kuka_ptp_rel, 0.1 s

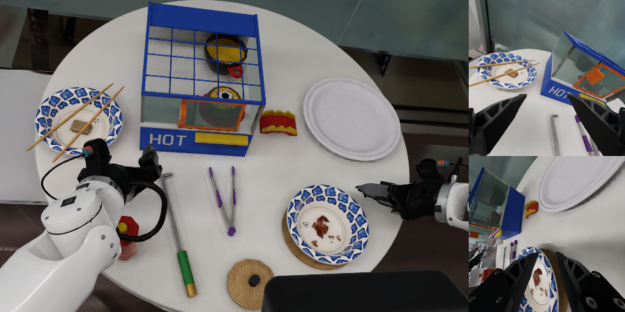R joints -106 -42 105 -90 78 59 16, 386 -343 65, 56 51 -65, -8 -75 -66, 29. L joints 96 -51 -68 -120 -73 15 40, 460 139 116, 86 -20 -47, 3 -91 42, 70. Camera 5 141 856, 50 -23 -83, -13 -97 19

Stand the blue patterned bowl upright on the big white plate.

R: PTP_REL {A1 -3.58, A2 2.34, A3 0.59, A4 0.35, A5 3.79, A6 -0.32, A7 1.00}
R: GRIP(27.9)
